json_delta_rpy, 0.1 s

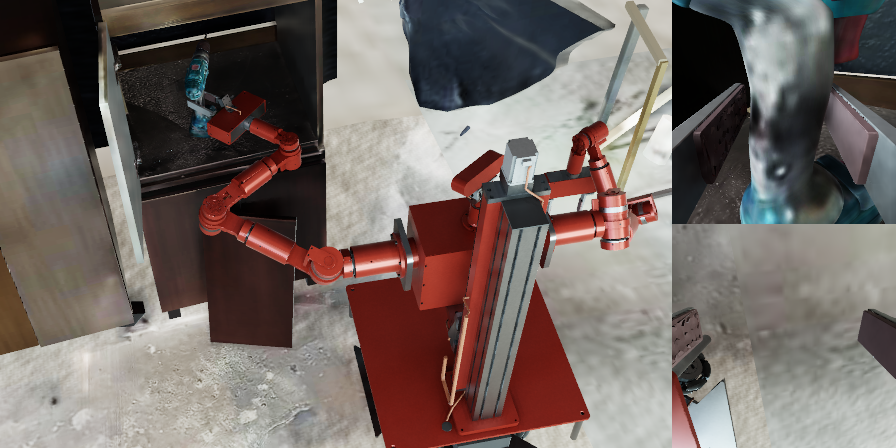R 368 -415 -338, 0 -1 -100, -1 -100 1, 94. L 590 631 113, 70 72 -2, 72 -70 -6, 45. Base. Head 33 13. Camera -1480 658 2032, 63 -12 -77, -19 -98 0

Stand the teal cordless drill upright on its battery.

{"left": {"position": {"x": -0.1, "y": 0.0, "z": 1.4}, "rotation": {"roll": -0.1, "pitch": -0.5, "yaw": 0.0}, "grip": 0.06}}
